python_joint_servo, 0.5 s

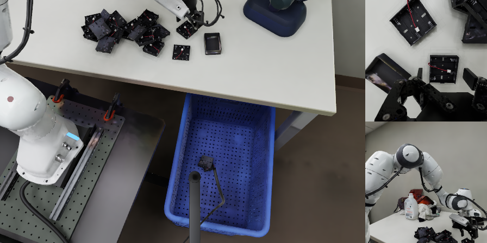R joints -15 30 -12 -114 7 143 -5, 545 -277 39, -2 -2 -100, 45 90 -3, 78. Camera -152 -481 831, 37 12 -92, 30 -95 0
arm.servo_j([-0.256, 0.519, -0.214, -1.981, 0.117, 2.496, -0.091])
arm.gripper.move(0.078)

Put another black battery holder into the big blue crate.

arm.servo_j([-0.276, 0.566, -0.189, -1.973, 0.156, 2.538, -0.113])
